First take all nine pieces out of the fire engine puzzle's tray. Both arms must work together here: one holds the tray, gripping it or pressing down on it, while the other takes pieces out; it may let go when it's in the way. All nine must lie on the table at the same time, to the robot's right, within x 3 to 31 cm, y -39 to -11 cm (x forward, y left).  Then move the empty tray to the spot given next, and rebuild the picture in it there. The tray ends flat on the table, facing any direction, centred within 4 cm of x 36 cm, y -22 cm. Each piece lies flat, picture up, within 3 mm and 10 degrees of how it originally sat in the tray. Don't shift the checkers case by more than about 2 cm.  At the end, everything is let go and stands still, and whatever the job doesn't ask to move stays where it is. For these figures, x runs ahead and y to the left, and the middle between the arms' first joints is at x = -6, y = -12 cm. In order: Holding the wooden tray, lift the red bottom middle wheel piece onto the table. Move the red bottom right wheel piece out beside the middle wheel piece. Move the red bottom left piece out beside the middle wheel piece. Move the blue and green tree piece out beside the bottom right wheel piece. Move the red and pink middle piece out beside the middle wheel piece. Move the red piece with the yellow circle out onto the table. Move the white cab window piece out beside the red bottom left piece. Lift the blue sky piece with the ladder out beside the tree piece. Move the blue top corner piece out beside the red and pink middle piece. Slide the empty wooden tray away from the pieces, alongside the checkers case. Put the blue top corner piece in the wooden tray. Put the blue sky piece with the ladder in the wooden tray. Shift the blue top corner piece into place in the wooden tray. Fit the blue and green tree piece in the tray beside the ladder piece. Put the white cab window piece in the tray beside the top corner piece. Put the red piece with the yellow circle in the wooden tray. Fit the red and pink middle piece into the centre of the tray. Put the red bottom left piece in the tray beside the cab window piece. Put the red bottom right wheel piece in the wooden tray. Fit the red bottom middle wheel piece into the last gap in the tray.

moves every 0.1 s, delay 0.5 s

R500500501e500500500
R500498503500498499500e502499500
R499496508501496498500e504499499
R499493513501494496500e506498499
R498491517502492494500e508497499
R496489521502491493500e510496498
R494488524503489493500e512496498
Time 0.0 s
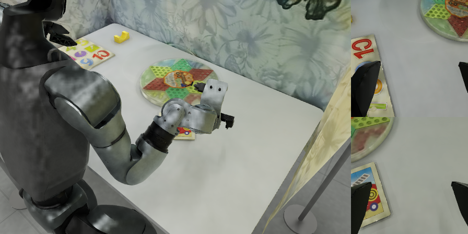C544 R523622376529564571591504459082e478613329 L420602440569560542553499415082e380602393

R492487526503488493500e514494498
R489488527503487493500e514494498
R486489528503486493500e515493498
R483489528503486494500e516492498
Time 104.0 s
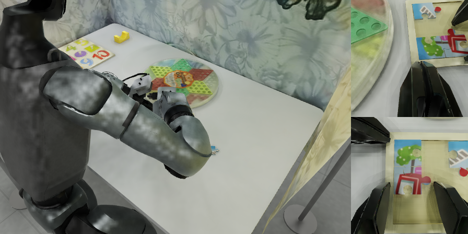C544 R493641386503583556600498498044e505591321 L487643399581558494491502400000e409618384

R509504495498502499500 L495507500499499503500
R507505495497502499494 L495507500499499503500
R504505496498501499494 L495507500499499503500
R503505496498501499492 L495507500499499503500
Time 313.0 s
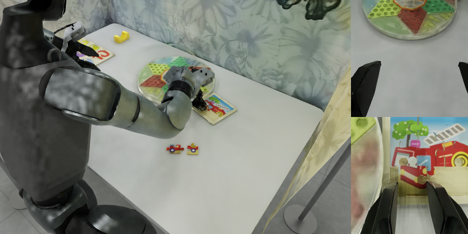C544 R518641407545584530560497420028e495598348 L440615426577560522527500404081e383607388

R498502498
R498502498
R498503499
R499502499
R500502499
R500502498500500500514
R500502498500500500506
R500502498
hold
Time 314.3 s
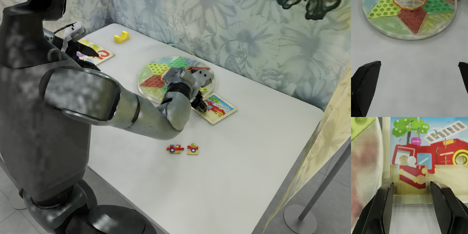C544 R518641407545584531560497420034e495599348 L440615426577560522527500404081e383607388

R500501498
R500498498
R500494498
R499490497
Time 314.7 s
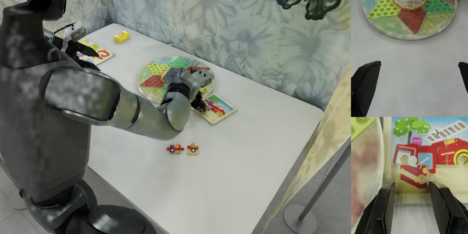C544 R518641407545584531560497420034e495599348 L440615426577560522527500404081e383607388

R498487496
R496486489500501502509
R495486483500500502509
R494491478501493501505
R494495476501486501500
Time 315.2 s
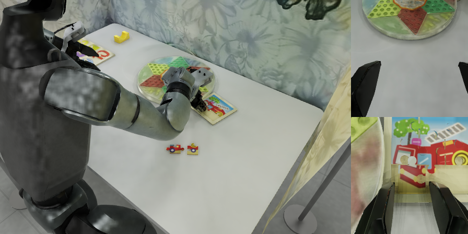C544 R518639407546583531560496420034e495599346 L440615426577560522527500404081e383607388

R493498474501481501500
R490499475501479502500
R490499475501479502500
R490499475501480502500
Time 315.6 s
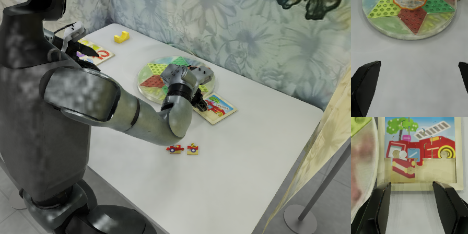C544 R517636401545584531562496421042e496600341 L440615426577560522527500404081e383607388

R491500475501480502500
R494500474502481500500
R495499474502481500500
R496499474502481500500
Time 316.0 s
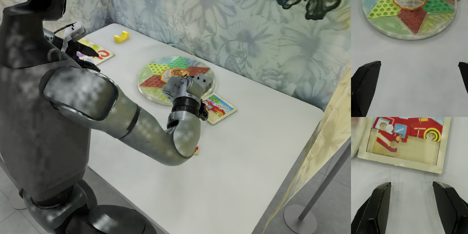C544 R515636390537584540578495438042e500599329 L440615426577560522527500404081e383607388

R496498475502481500500
R497499475502482499500
R499497485502488499500
R500497488502489499500
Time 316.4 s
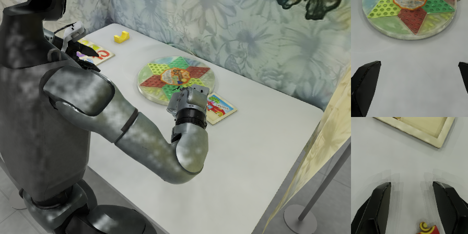C544 R512638380524585547591498459042e502594316 L440615426577560522527500404081e383607388

R500498487501490499500
R502500483500490498500
R501499489501493499500
R502502491501497499500
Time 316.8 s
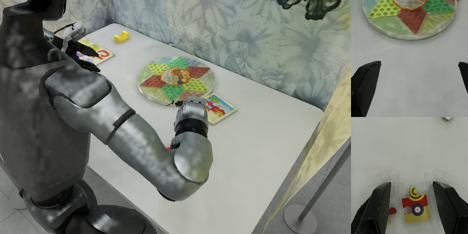C544 R510638371512584552598499480042e502587306 L440615426577560522527500404081e383607388

R503504493
R504505492
R504506491
R503507490
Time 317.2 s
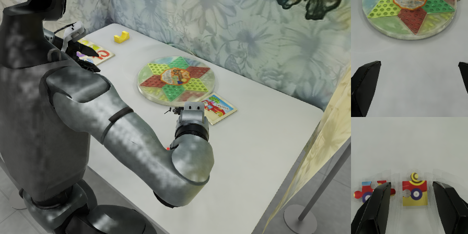C544 R509638366505584554600499492042e501583303 L440615426577560522527500404081e383607388

R504506491
R504505493
R504503495
R503502496
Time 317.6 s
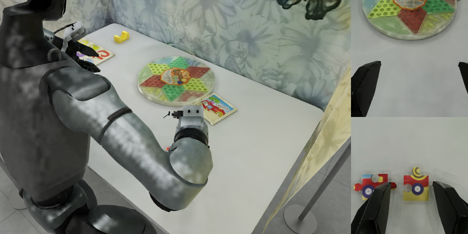C544 R509639365505583555600499493042e501582301 L440615426577560522527500404081e383607388

R503502496
R503502496
R503502496
R503502496
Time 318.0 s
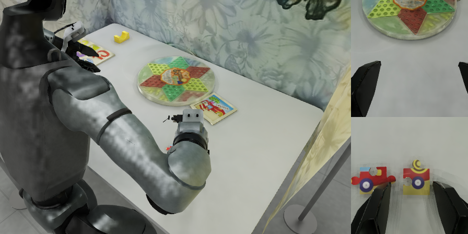C544 R509640363505583555600498493042e500582300 L440615426577560522527500404081e383607388

R503501496
R503501497
R503500499
R503500499
R502499499
R502499500
R502499500
hold
